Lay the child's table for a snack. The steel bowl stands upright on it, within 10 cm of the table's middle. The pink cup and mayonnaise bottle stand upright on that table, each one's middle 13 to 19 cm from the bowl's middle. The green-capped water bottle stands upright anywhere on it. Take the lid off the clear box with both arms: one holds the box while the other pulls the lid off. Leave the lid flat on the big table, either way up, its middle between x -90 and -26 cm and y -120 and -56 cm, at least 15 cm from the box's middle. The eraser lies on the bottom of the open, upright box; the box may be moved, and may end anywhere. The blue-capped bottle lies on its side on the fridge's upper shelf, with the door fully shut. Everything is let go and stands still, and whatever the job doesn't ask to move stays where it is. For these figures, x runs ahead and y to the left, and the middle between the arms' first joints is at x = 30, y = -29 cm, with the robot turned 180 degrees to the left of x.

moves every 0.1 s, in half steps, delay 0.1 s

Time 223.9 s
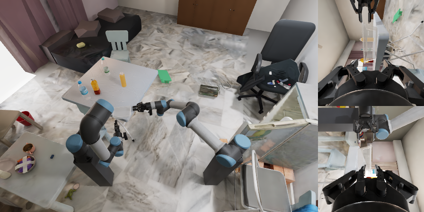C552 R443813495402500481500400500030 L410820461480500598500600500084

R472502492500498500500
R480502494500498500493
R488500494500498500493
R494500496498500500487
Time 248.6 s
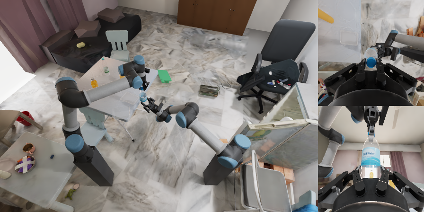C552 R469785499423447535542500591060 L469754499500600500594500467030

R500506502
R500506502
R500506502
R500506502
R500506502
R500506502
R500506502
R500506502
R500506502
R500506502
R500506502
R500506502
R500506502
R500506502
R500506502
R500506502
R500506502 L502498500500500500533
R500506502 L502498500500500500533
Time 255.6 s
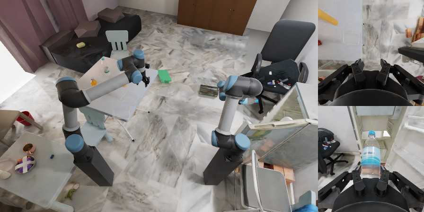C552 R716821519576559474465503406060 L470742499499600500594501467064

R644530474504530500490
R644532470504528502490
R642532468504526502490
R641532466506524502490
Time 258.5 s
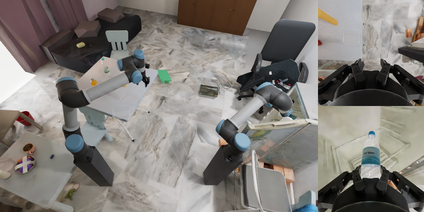C552 R823841489552570452426509433059 L470742499499600500594501467064

R510504496500500502522
R500502500500500500522
R502500500500500500515
hold
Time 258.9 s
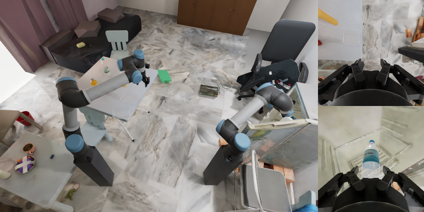C552 R824842488552570452426509433081 L470742499499600500594501467064

hold
hold
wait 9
R486478510498494498500
R472456522498486496500
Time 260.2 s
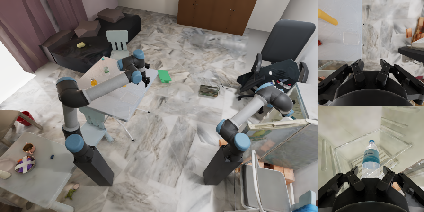C552 R824842488552570452427508432081 L470742499499600500594501467064

R443438541496470494495
R423436553496458492495
R401468568490442490465
R395498578486434490469
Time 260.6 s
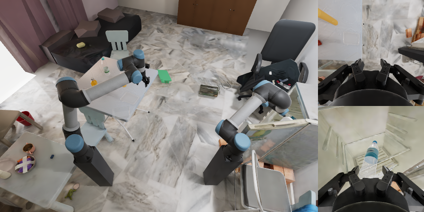C552 R811833497565567464445508417074 L470742499499600500594501467064

R427530565484446494460
R465540549484466498460
R496530524490486498466
R498510512494494498478
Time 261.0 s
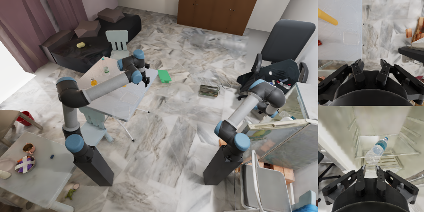C552 R801840506575562476469500405018 L470742499499600500594501467064

R500496504500500498493
R500496504
R500496504
R500496504
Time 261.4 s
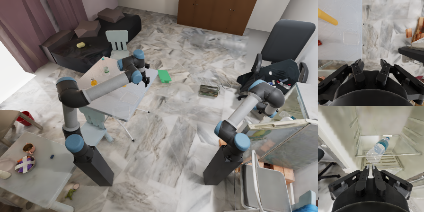C552 R801840506575562476469500405011 L470742499499600500594501467064

hold
hold
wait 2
R516512496
R534524491
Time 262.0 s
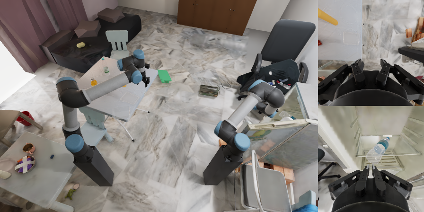C552 R802840506575561476469500405011 L470742499499600500594501467064

R548524479500508500500
R548516469500514500500
R547508459500520500500
R545506457500518502500
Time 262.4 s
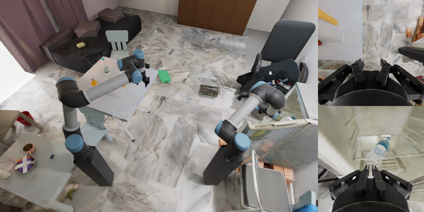C552 R810843502573561471463500407011 L470742499499600500594501467064

R545504455500520502500
R545506455500520500500
R547506455500520500500
R545506455500520500500
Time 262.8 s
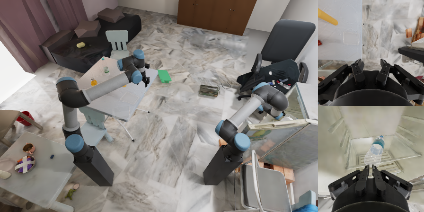C552 R818843495569561462452500412011 L470742499499600500594501467064

R541506459500518500500
R537506463500518500500
R524504476500510500500
R510504486
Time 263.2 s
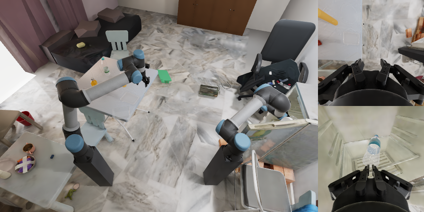C552 R825843489565562455443500418011 L470742499499600500594501467064

R502504494
R502504496
R500504496
R500506494
R500504496
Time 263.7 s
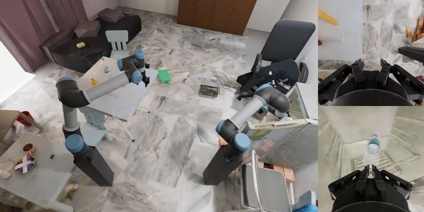C552 R825844489565561455443500418011 L470742499499600500594501467064

hold
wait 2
R474492508500496500500
R450484519500492500500
R409468535500486500500
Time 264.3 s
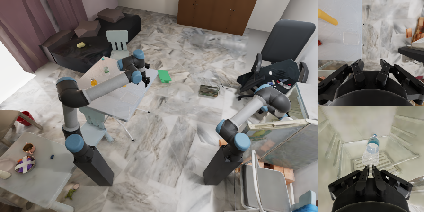C552 R819843490566562457446500416011 L470742499499600500594501467064

R385456546500482500500
R365444552500482500500
R363440550502484502500
R365432546504490502500
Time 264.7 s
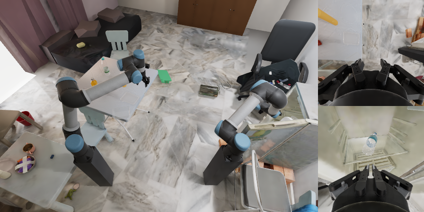C552 R798837497569562463453499412011 L470742499499600500594501467064

R363428542504490504500
R366418530502492506500
R368412520498490508500
R378400500496490512500
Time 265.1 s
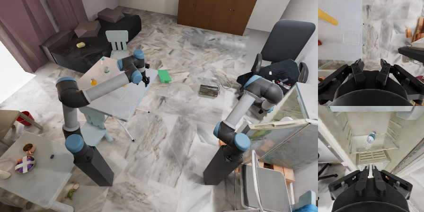C552 R774824502568565467458497409011 L470742499499600500594501467064

R382394488494488514500
R390386472494488516500
R391386468492488516500
R395388458492488518509
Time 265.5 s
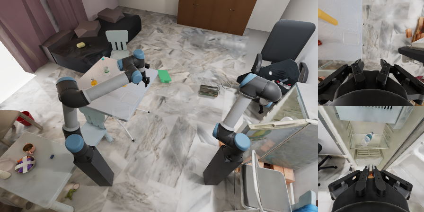C552 R754805498564570468466489407011 L470742499499600500594501467064

R395390454490486520509
R399390444490486520518
R401392440490486520510
R403394433490486522523
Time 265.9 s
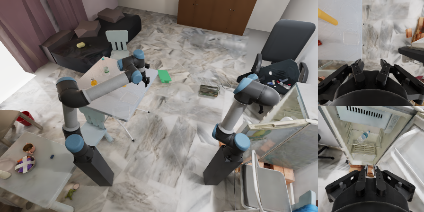C552 R733784486555577468476478405030 L470742499499600500594501467064

R403396431490484522514
R405396425490484522528
R405398423490484522516
R407404415490486522528
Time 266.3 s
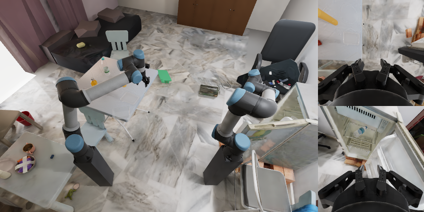C552 R716766472547582467489468406059 L470742499499600500594501467064

R409408411490486522515
R414428395490486520522
R418442385490486520510
R430478369492488516511
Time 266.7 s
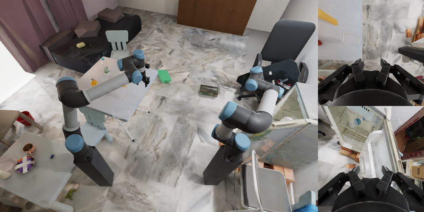C552 R701754453538585465502461408083 L470742499499600500594501467064

R440500361494490514500
R452524361496492510500
R458530367496494510500
R470528396496496508500
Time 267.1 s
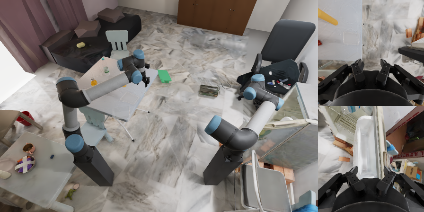C552 R693757431534587464509459409085 L470742499499600500594501467064

R479520422498496506500
R489508464
R494504484
hold
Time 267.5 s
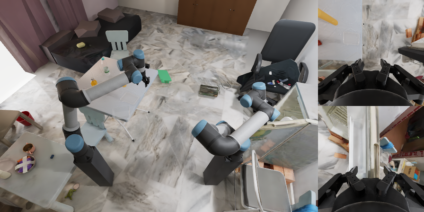C552 R691759421533587464511458410085 L470742499499600500594501467064

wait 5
R504516492
R510532484
R518548478
R520550476500498500500
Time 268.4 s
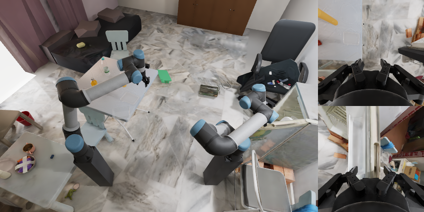C552 R692764419533587464511458410085 L470742499499600500594501467064

R518542480
R512532484
R506516510500504500500
R500508532500510500500
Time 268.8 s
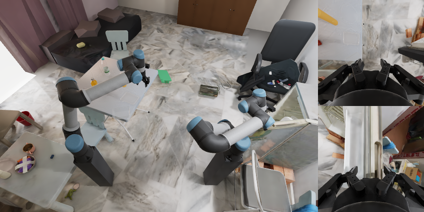C552 R694771418532587464511458410085 L470742499499600500594501467064

R499500568502520500500
R499498584504526500500
R506496606506534502500
R512498614510540502500
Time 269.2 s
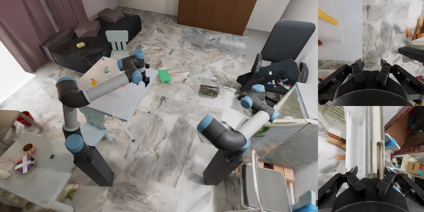C552 R694771431527588461498460408085 L470742499499600500594501467064

R520498620514542504500
R526498620516542502500
R534496615516540502500
R540498613514542500500
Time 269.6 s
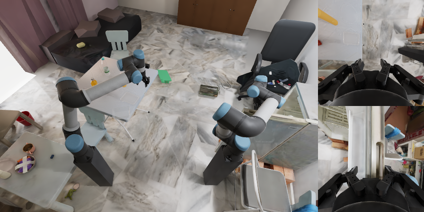C552 R699770452515592464474469409085 L470742499499600500594501467064

R546496605514540498500
R550498599514538498500
R553498591514536498500
R557498587514534498500
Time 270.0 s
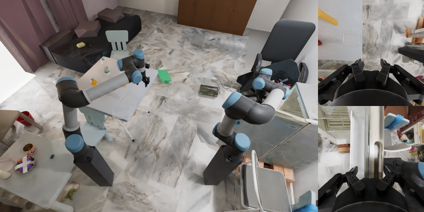C552 R707770470508595470452477415085 L470742499499600500594501467064

R561496581514534496500
R565496579514534494500
R569482575512534492500
R573472571508532492500
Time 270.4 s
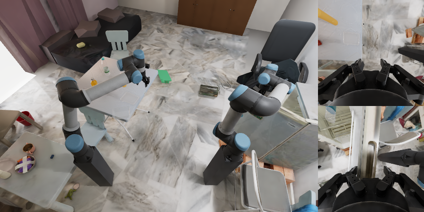C552 R718769485505597476435485426085 L470742499499600500594501467064

R573446561504530492500
R573434555500528490500
R569420553496510482500
R571420557494494476500
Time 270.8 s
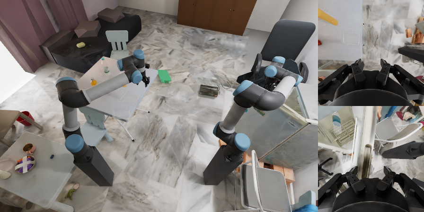C552 R733756497511596476424492436085 L470742499499600500594501467064

R555432555488464468500
R543448551483446464500
R529460546481434462500
R529462544483436464500
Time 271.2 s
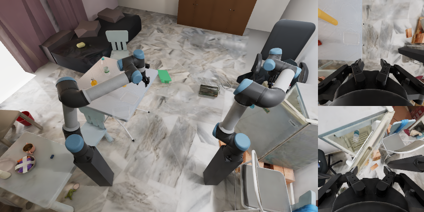C552 R740747505536590475443500418085 L470742499499600500594501467064

R521470534488450472500
R514478526490464480500
R506488512496484490500
R502494504498494496500
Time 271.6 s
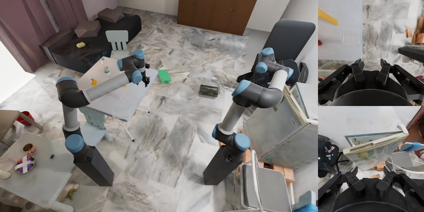C552 R743742510554582481466500406085 L470742499499600500594501467064

hold
hold
hold
hold
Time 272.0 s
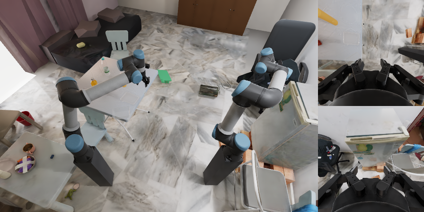C552 R743742510554582481466500406085 L470742499499600500594501467064

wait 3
L482502520502498498500
L463506541504496498500
L431510575510492498500
L413510593512490498500
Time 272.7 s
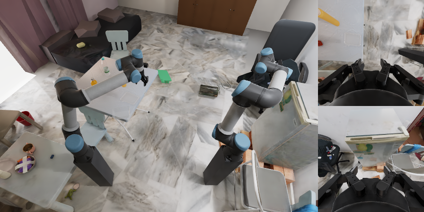C552 R743742510554582481466500406085 L464744505500600502595501469064

L400510610516488498500
L398508612516490498500
L396510612516490498500
L396510612514490498500
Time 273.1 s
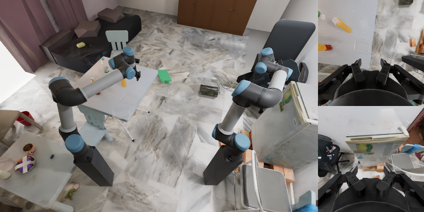C552 R743742510554582481466500406085 L446746525501599512597502476064

L396510612514488498500
L396512614516488498500
L396514612516488498500
L396516614516488498500
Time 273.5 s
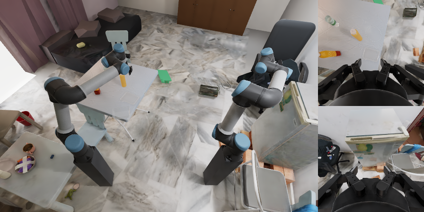C552 R743742510554582481466500406085 L427748546501598521599503483064

L398516614514488498500
L398514614514488498500
L398514614514490498500
L398514614516490500500
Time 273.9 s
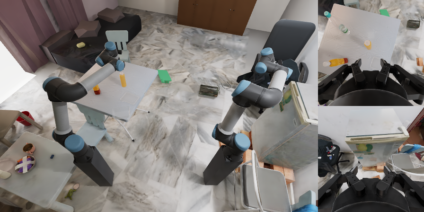C552 R743742510554582481466500406085 L408751566500595530600502491064

L398514616516490500500
L398512616516488498500
L396512616516488498500
L398512614516488498500
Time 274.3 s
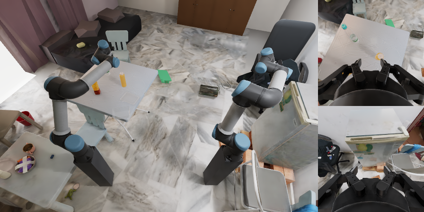C552 R743742510554582481466500406085 L389754587499592539600502498064

L398514614516488498500
L398516614514490498500
L402522616512490498500
L406528615510492498500
